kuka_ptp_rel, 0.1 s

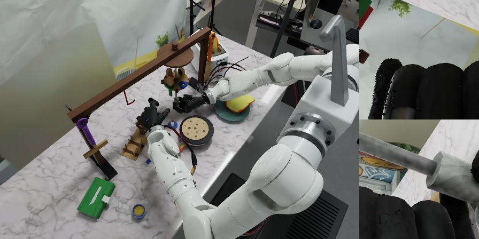R joints -45 -63 3 -42 -138 42 -23, 577 -103 50, 87 11 -48, 5 -99 -13, 19, tips 23 -138 206, 32 -151 190, 12 -122 113, 25 -126 115, 25 -115 98. L joints 72 -59 -55 -85 22 -6 1, 531 51 179, 0 -95 -31, 100 1 -3, 40, tips -21 141 193, -9 184 198, -8 130 109, -4 126 98, 9 126 85. Camera 41 551 1052, 36 -46 -81, -79 -61 0

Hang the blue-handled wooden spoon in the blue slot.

R: GRIP(0.0)
L: PTP_REL {A1 0.43, A2 1.77, A3 0.72, A4 -1.82, A5 2.07, A6 1.91, A7 -0.94}
L: GRIP(43.6)
